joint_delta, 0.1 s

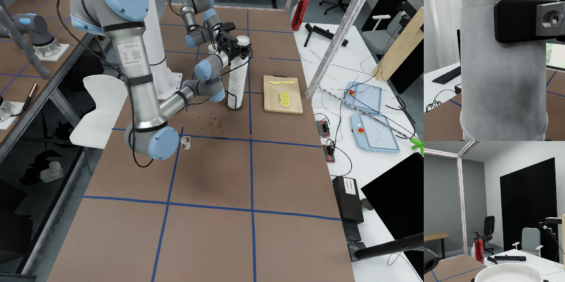R joints 36 -72 104 2 82 27, 501 -120 422, 58 81 -2, 81 -58 -9, 69. L joints -24 -134 -89 -154 -80 -22, 479 -115 304, 52 -77 -37, -83 -56 0, 82. Camera 409 -1123 1010, -3 57 -82, 100 7 2

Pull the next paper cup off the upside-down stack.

R500500500500500500501 L499495506499499500499
